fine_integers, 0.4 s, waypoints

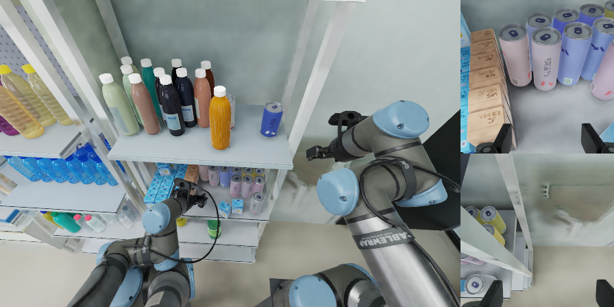R 371 -334 413, 47 1 -88, 2 -100 0, 88. L 356 128 158, 71 -21 -68, -28 -96 0, 70. Camera -72 -26 892, 68 2 -73, 5 -100 2
37050,-33364,41294,-30395,-293,-7604,8760,35564,12768,15781,27480,-3954,12091,6972

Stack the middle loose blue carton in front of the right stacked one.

37051,-33365,41296,-30395,-292,-7605,8760,31129,1826,10648,26617,-6665,11027,6959
